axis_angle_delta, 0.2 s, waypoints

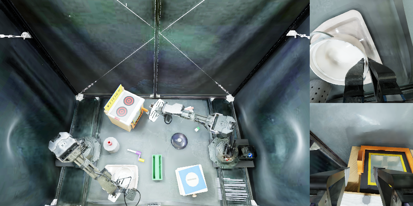R 262 42 135, 31 45 -84, -89 45 -9, 39. L -201 210 50, 6 -3 -100, -91 40 -7, 2. Camera -219 12 1231, 44 -1 -90, 1 -100 1

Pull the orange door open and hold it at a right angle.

right gripper: 4.0
left position: -0.1 0.2 -1.0; rotation: 0.55 -0.63 -0.55 0.8; gripper: 0.0
